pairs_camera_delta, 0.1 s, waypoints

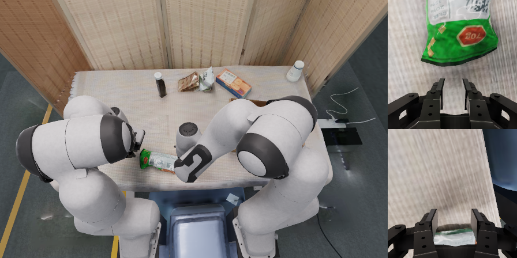R -44 176 1113, -7 54 84, -24 81 -54, 40. L -298 115 1143, 4 54 84, -18 83 -52, 21. Camera 1108, 0 -47 -88

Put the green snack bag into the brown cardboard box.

R: position x=-6 y=+8 z=+15 rotation rx=-0.7 ry=-0.4 rz=+0.5 grip=-1 | L: position x=+2 y=+7 z=+15 rotation rx=-0.6 ry=-0.1 rz=+0.3 grip=-1
